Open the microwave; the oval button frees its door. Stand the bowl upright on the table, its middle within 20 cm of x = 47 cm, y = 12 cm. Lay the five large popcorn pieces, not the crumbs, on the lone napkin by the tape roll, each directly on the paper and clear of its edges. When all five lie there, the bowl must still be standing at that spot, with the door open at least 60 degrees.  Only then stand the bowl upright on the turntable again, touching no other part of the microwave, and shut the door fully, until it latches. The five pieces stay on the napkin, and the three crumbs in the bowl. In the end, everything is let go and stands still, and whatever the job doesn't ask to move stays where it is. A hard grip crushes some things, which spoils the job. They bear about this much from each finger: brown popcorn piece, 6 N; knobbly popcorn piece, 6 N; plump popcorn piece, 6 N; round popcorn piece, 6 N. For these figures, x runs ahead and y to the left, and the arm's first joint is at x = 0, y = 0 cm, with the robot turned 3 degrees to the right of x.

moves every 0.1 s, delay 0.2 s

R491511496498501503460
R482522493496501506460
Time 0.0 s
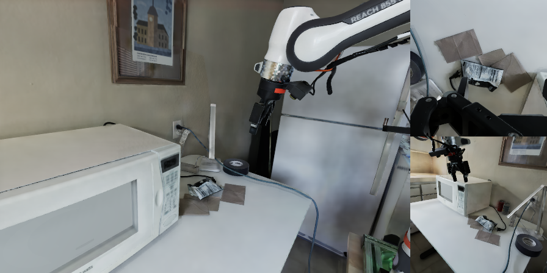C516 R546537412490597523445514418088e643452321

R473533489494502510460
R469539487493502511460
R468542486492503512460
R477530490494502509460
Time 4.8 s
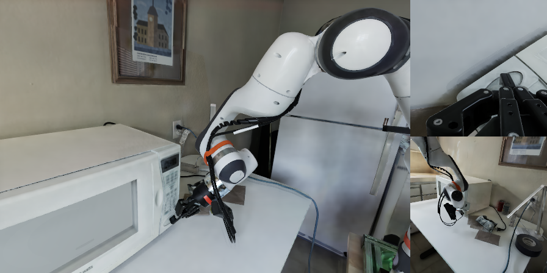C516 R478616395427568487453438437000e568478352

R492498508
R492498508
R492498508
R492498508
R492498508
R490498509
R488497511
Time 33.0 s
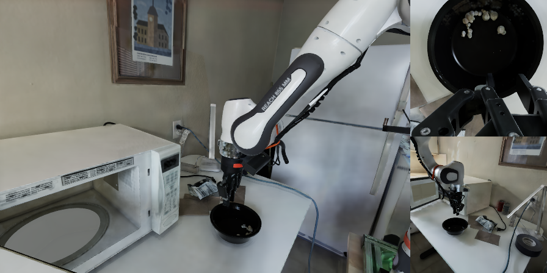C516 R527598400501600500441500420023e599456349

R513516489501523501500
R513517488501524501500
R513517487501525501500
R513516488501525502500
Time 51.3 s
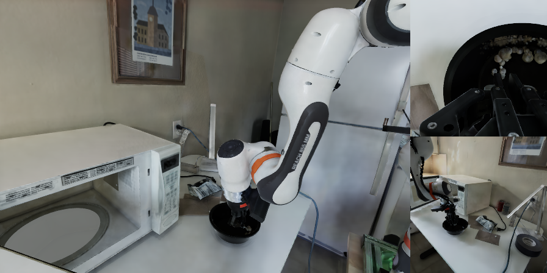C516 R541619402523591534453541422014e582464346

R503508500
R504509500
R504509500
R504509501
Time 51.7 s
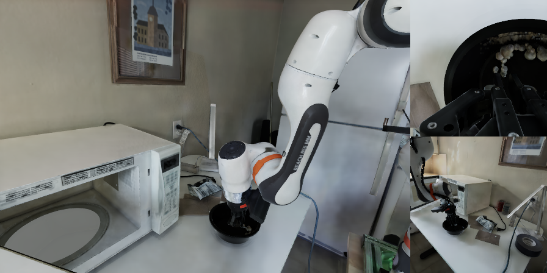C516 R541620403522591535452541423014e581465346

R503509501
R503508502
R502506501
R500504501
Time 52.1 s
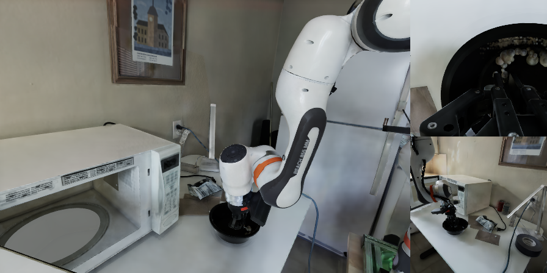C516 R542623403522591535452541422014e579466347

hold
hold
hold
hold
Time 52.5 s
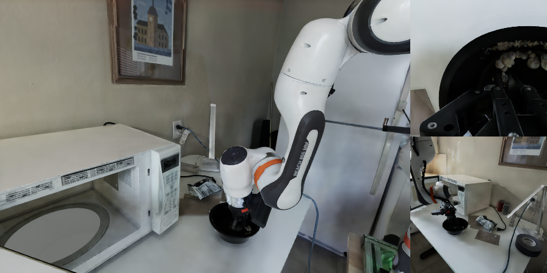C516 R542624404522591535452541422014e578467347

hold
hold
hold
hold
hold
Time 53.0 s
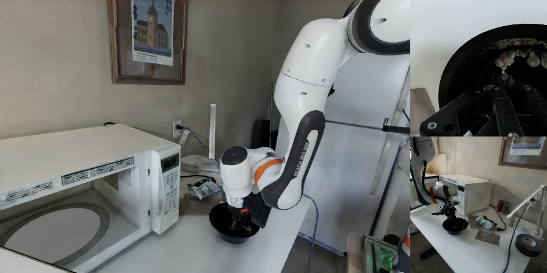C516 R542624404521591535452541423014e578467347

hold
R500500499
hold
hold
R500500499500500500493
R500500499500500500493
R500500499499500500494
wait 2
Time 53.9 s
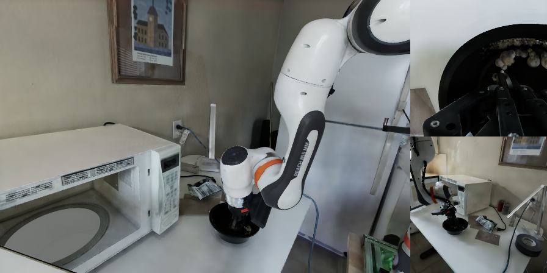C516 R542624404521591535452541423007e578467347

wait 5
R499494497
R497488494
R495481492
R495474490
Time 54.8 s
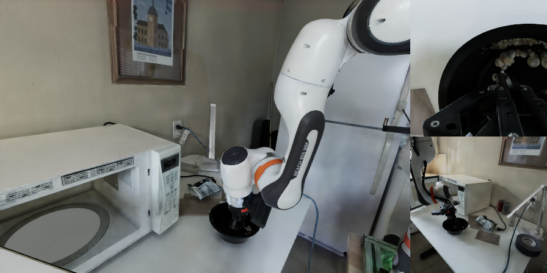C516 R541624403521592534451540423007e579467347

R494463487
R494456484
R494452481
R494451478
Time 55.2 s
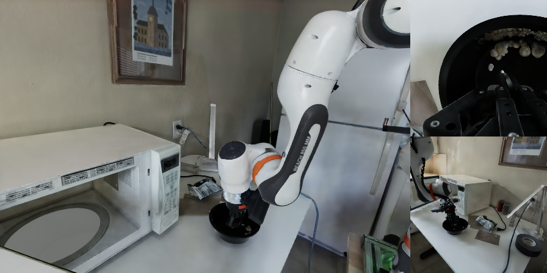C516 R538618402520592534451540422007e583463346

R499464481
R504477485
R508488490
R510495493
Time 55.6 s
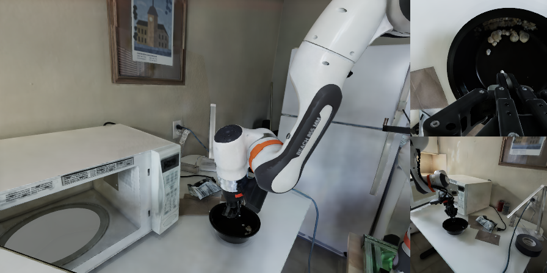C516 R534607398519592535451540423007e591459344

R509497494
R507497495
R505496496
R503495497
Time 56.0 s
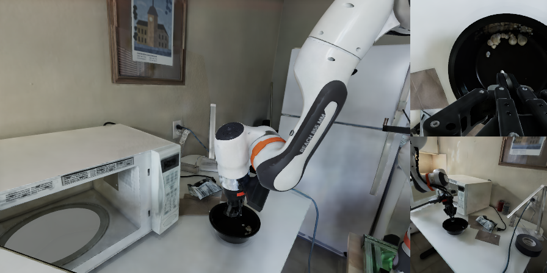C516 R536606397521592534451540422007e593458344

R502496499
R501498500
hold
hold
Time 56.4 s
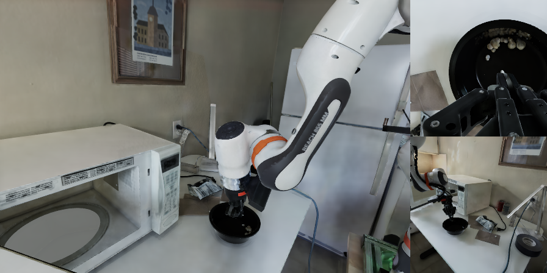C516 R537605396521592534452540422007e594457343

hold
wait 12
R501501516
R503501530499501501500
R502501530
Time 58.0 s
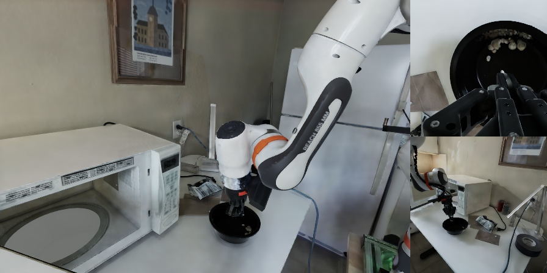C516 R537605396522592534452540422007e594457344

R503501538498501502500
R503501542497501503500
R504501547497501503500
R502501540498501502500
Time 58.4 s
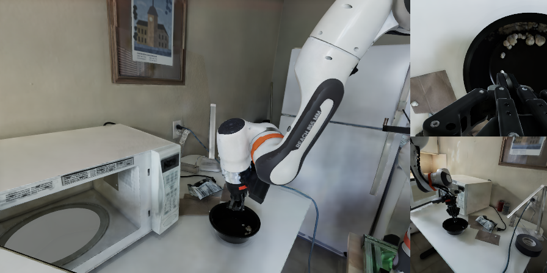C516 R539605406521592532450538422007e593458346

R502502541498501502500
R502503542498500502500
R502504547497500503500
R502504539498500502500
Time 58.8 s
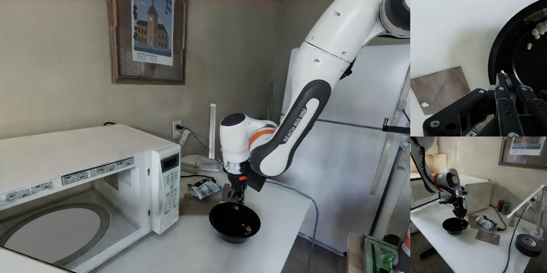C516 R541605417520594529448535422007e592459350

R502506541498501502500
R501507542498501503500
R500509546497501503500
R500508538498500503500
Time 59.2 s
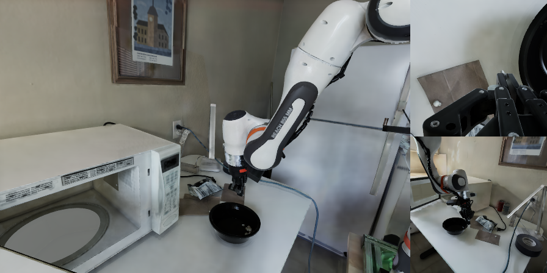C516 R543605429519595526446532422007e590462354

R501509540498500502500
R500510541498500502500
R500511546497501503500
R499510539497501503500
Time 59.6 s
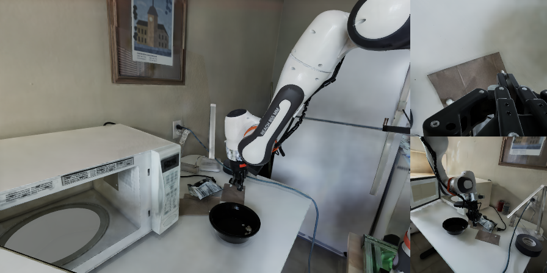C516 R544607441517596523444529422007e588465360

R501510541497501502500
R501511542497501502500
R502511546497501502500
R501509537497501502500
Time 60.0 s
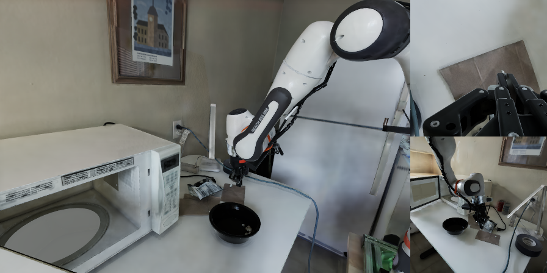C516 R545608453515597521442526422007e586469367

R502517536497501501500
R501525534496501501500
R499525528496500501500
R498531521497500501500
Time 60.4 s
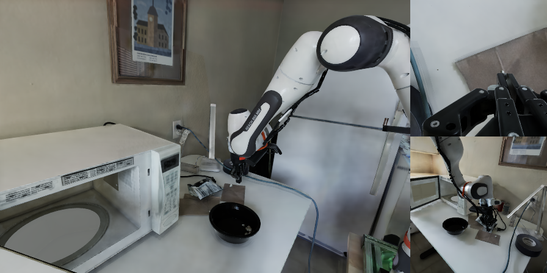C516 R547611464513597519441523423007e585474373

R498534514
R497529507
R495522505
R495514504
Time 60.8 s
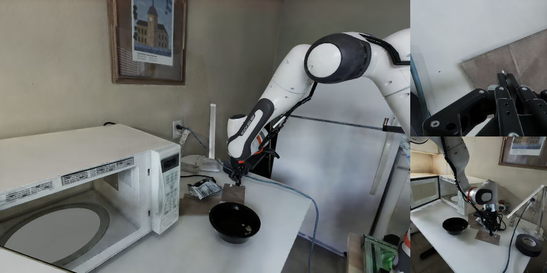C516 R548620468514598517441522422007e583480379

R495508505
R496504504500500502511
R497502504500500502511
R497502503500500502509
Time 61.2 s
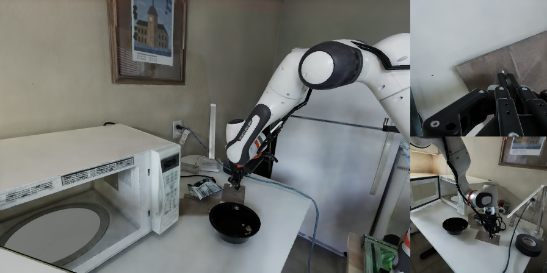C516 R547623468514598517441522422009e581483380

R497503503
R498503503
R498503503
R499502502
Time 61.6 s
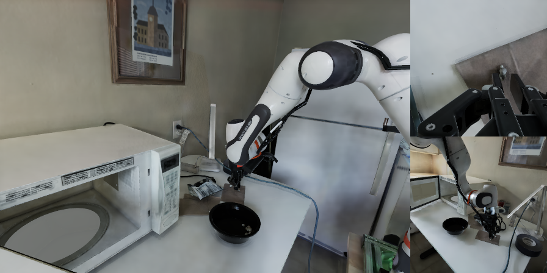C516 R547623469514598517441522422018e581483381

R499502501
hold
hold
R500488499
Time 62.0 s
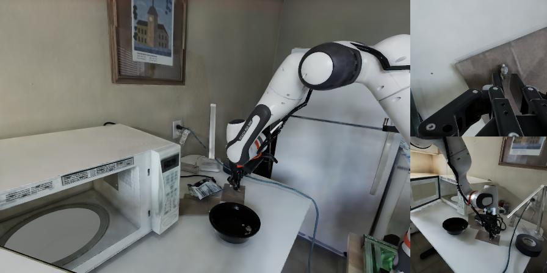C516 R547623469513598517441521422018e582483381

R500477500
R500459493
R502444485499501500500
R502449468497502500500
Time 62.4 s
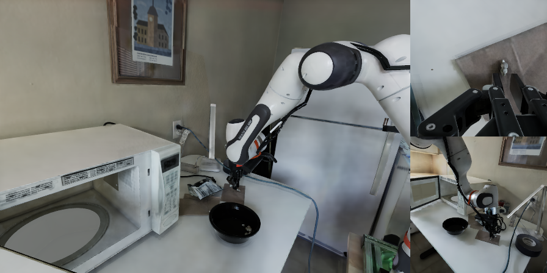C516 R545621471511598518441521422018e583481380

R503460451496502500500
R504475439496502500500
R506486447496502499500
R506492446497503499500
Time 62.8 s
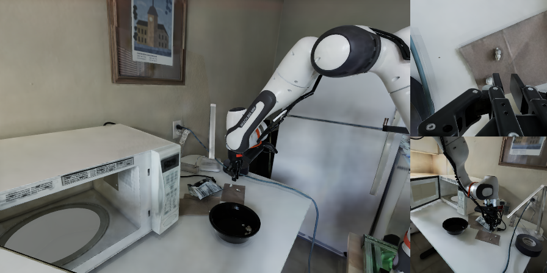C516 R543609465509598516441519422018e586475375

R505493446497504500500
R504494442498505500500
R504493453499504501500
R503492452499504501500
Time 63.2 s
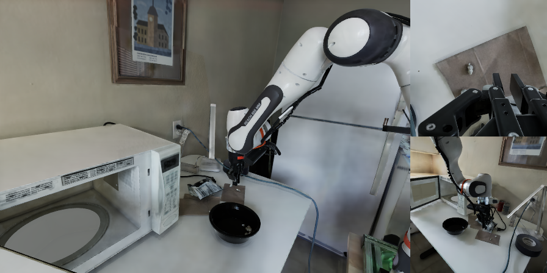C516 R542609452510599512440516422018e588470370

R504491451499504501500
R503491446499504502500
R504491455499503501500
R504491453499504501500
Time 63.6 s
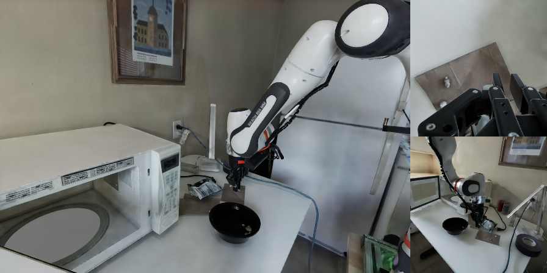C516 R541609440509599510438513423018e590466366

R504492451499504501500
R503493446499504502500
R503493455500504502500
R503492454499504502500
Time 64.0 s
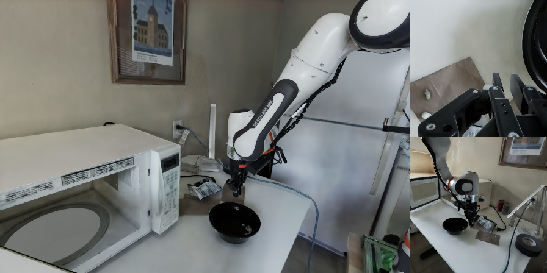C516 R540609428508599508437511423018e592463362

R504492452499504502500
R503492447499504502500
R504492456499504501500
R504494454499504502500
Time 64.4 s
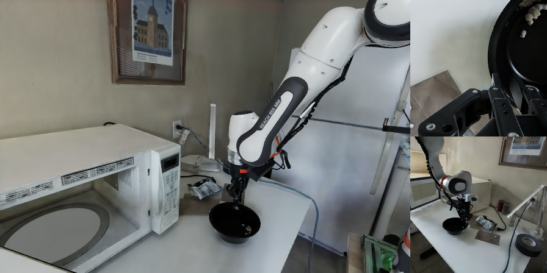C516 R539609417506600506436509424018e594460358

R504496454499504502500
R504497454499504502500
R505505461499504502500
R506509471499504501500
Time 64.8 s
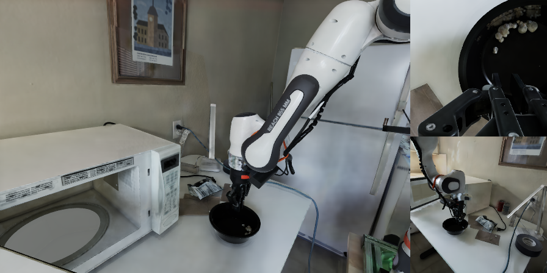C516 R538610405505600505435507424018e596459354

R508512479499504501500
R507510486500504500500
R506511490500504500500
R505511492500504500500
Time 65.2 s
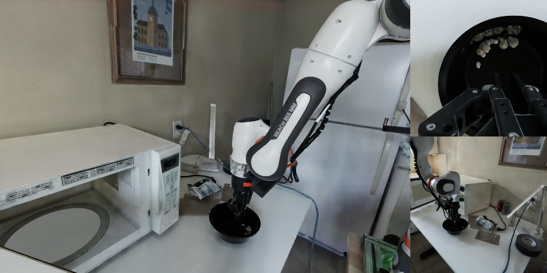C516 R538612399504600504434505425018e595459353

R505512493500503500500
R505512493500503500500
R505512493500503500500
R505511493500503500500
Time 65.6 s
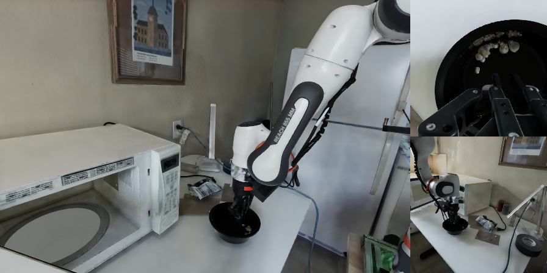C516 R539616399503600504434505425018e593460354

R505509493500503500500
R504506494500503500500
R504503494499503500500
R504501494499503500500
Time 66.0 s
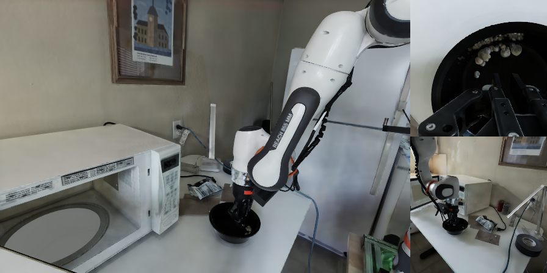C516 R539619399503600504434505425018e591461355

R503499494
R504499495
R504499496
R504499496
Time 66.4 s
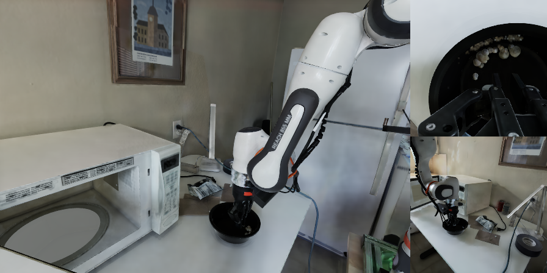C516 R539619398503600504433505426018e591461356

R504499496
R503499497
R502498498
R500497499
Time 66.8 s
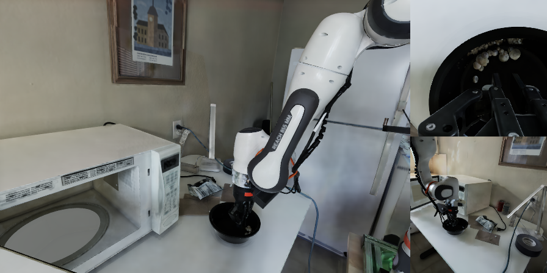C516 R540619398504600503433505426018e591461356

R500497499
R500497500
R500498499
hold
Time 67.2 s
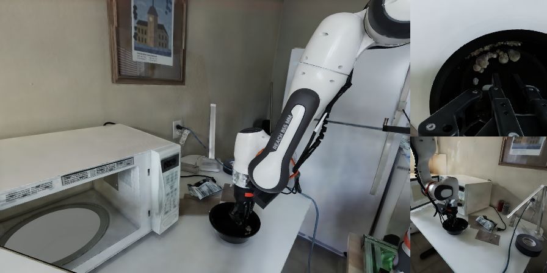C516 R540619397504600503432505427018e591461355

hold
hold
hold
hold
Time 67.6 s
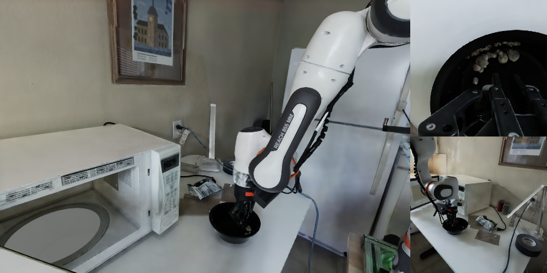C516 R540619397503600503432505427018e592461355

R500503500
R500505500
R500508501
R500510501
R499512501
R499514501
R499515502
R499516502
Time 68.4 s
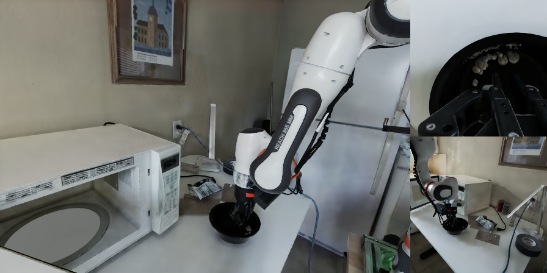C516 R540620397503600503432505427018e591461355

R499516503
R499516503
R498513503
R498511504
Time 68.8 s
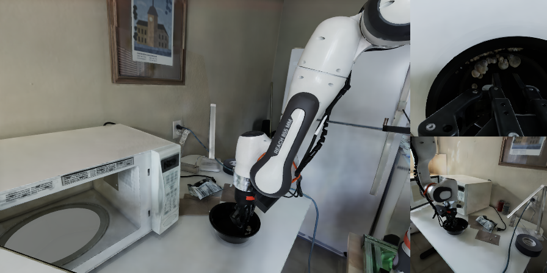C516 R541622396503600504432505426018e589462356

R498509504
R498508504
R498507503
R499506503
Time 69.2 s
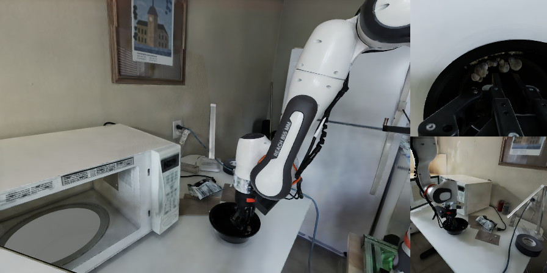C516 R541623396503600504432505426018e588463357

R500506502
R501506501
R501506500
R502506499
R502506499
R502506500
R501505500
R501505500
R501505500
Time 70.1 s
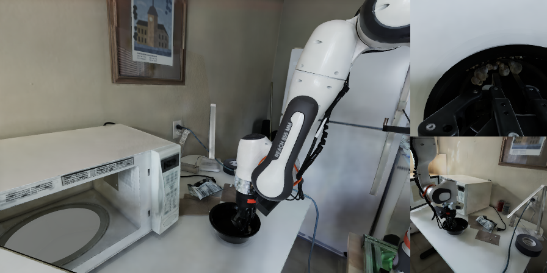C516 R542624395503600503432505427018e588463357

R501505500
R500504501
R500504501
R500504501
R500504501
R500504501
R499503501
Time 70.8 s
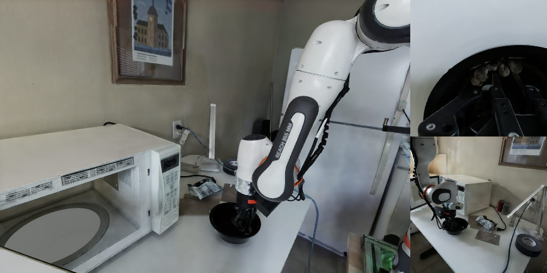C516 R542624395503600503432505427018e588463357

R499501502
R498500502
R498499502
R498499502
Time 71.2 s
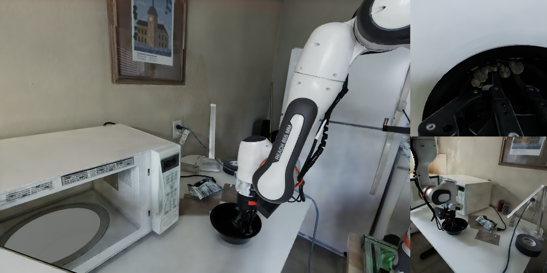C516 R543625395503600503432505427018e588464357

hold
hold
hold
hold
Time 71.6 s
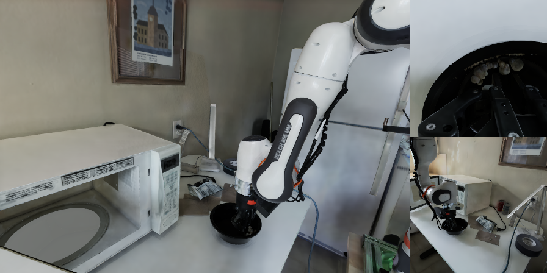C516 R542625396503600504432505427018e588464357

hold
R502500499
R504500498
R504500498
R504500498
R503499498
R503499497
R503499497
R503499498
R502499498
R501498499
R501498499
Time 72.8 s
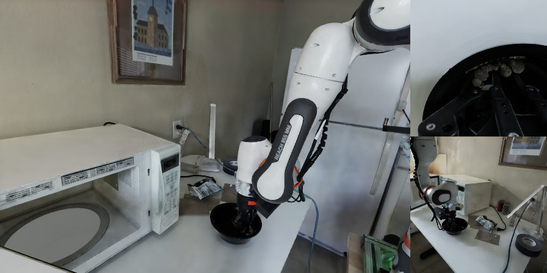C516 R543625395504600503432505427018e587464357

R501498499
R501498499
R501498499
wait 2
R499498501
R498499501
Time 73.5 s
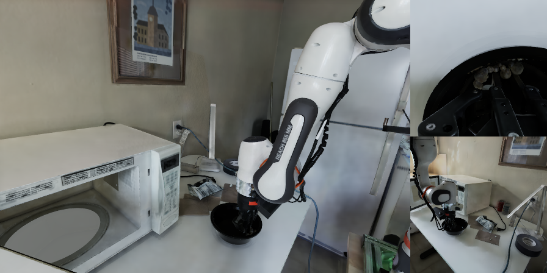C516 R543625395504600503432505427018e588464357

hold
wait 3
R499500501501500500492
R499500501501500500492
R499500501501500500493
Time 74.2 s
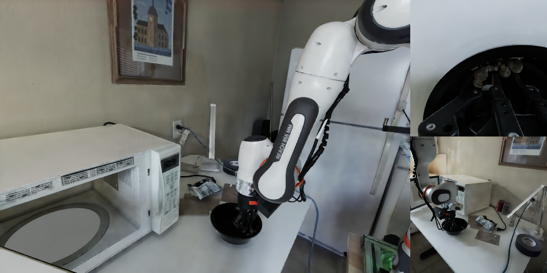C516 R543625395503600503432505427017e588463357

R500500501
hold
hold
hold
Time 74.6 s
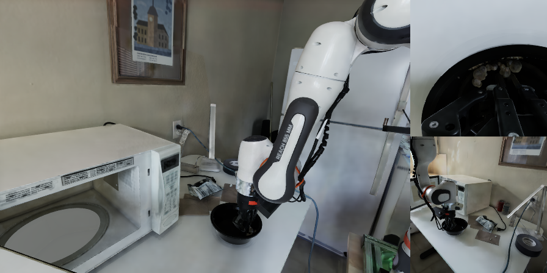C516 R543625395503600504432505426010e588463357

hold
hold
hold
R500493499
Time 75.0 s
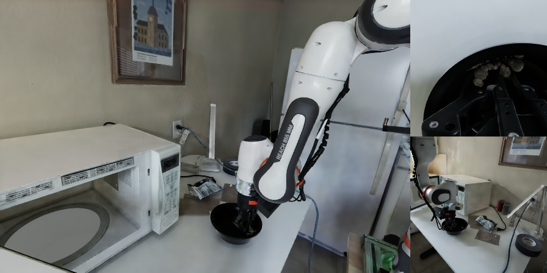C516 R543625395503600504432505427010e588463357

R499485499
R498473499
R499463498
R499452497
